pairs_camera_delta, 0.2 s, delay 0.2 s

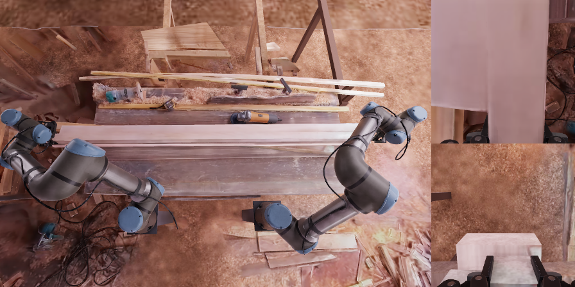R 892 -43 1323, -3 31 95, 1 95 -31, 41. L -894 -25 1285, -2 30 95, 1 95 -30, 45. Camera 1357, 2 -30 -95

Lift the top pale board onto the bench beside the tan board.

R: position x=+1 y=-4 z=-8 rotation rx=+0.6 ry=+0.3 rz=-0.1 grip=-40 | L: position x=-2 y=-4 z=-7 rotation rx=+0.3 ry=-0.4 rz=+0.1 grip=-40
